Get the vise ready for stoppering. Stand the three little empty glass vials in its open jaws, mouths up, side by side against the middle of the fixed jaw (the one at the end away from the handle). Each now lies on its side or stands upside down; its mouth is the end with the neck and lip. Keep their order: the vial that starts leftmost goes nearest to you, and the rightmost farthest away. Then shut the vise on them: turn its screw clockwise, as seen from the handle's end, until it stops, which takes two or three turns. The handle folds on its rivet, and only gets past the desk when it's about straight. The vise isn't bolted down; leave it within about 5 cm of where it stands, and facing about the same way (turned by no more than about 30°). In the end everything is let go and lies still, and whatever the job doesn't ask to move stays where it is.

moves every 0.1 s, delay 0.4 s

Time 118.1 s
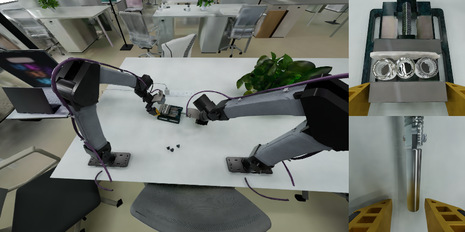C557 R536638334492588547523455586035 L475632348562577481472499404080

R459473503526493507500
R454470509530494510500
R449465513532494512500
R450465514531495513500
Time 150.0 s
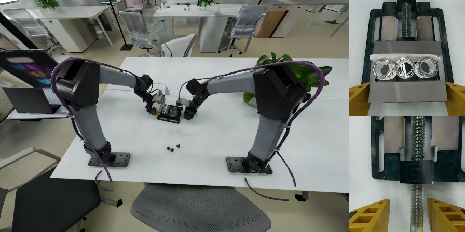C557 R513636336457590496522515596043 L475632348562576482473499404080

R494472524540507495500
R493469524540508496500
R494467523541508496500
R494464522541509497500
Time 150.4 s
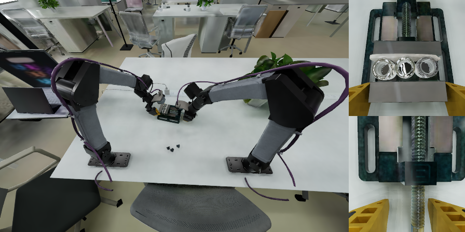C557 R513637337464591519522489597043 L475632348562576482473499404080

R496467520541509496492
R498471519541509495492
R499470518541509495491
R501469515540510495500
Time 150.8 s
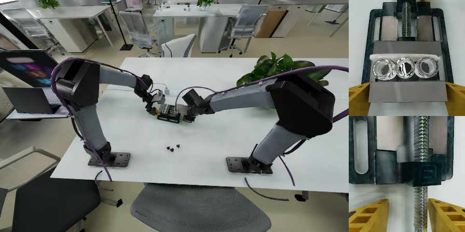C557 R513637338470586542521463591043 L475632348562576482473499404080

R502470513540510495493
R502472511539510496495
R501474511531509498484
R502475509523509500484
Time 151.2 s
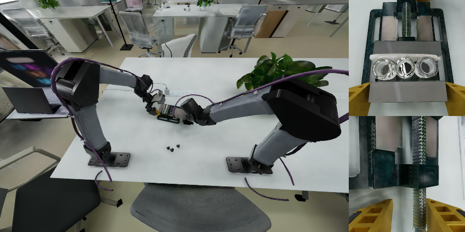C557 R513636339475572565518438576031 L475632348562576481472499404080

R502478507516508501486
R501481504512507501490
R501481503511507502495
R501481503511507502495
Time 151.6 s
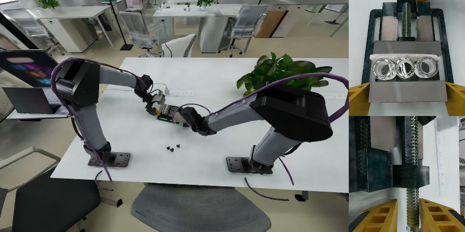C557 R513634341479556580516421559013 L475632348562576481472499404080

R498474508505507507495
R494467513498507511490
R492468512491506513490
R491469512485504514490
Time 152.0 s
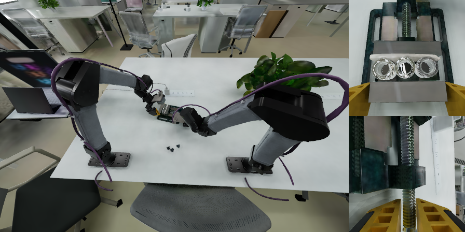C557 R513634341479555581516420558013 L475632348562576481472499404080

R491472512484504514490
R490475512484504513490
R490479512484504511490
R491482512484503510490
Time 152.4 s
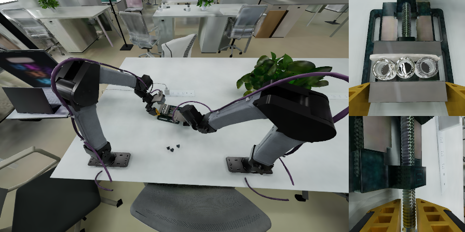C557 R513634341477566572518430569013 L475632348562576481472499404080

R491484512484503510490
R491485512484503509490
R491487512484502508490
R492488512484501508490
